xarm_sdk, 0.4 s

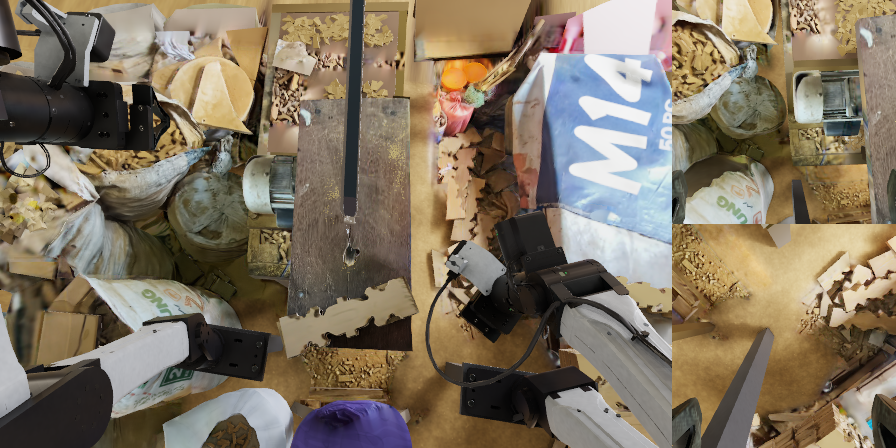R 151 -190 418, 4 15 -99, 85 -52 -4, 85. L 270 322 708, 46 3 -89, 4 -100 -1, 98. Camera 58 -2 1123, 26 11 -96, 14 -99 -7
right.set_servo_cartesian([151.1, -189.9, 417.8, -177.6, -8.3, 58.5])
right.set_gripper_position(733)
left.set_servo_cartesian([270.1, 322.5, 708.3, -179.5, -27.2, 2.3])
left.set_gripper_position(850)

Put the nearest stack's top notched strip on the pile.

right.set_servo_cartesian([169.9, -243.6, 397.3, -179.7, -9.0, 46.5])
right.set_gripper_position(738)
left.set_servo_cartesian([270.1, 322.4, 708.4, -179.5, -27.2, 2.3])
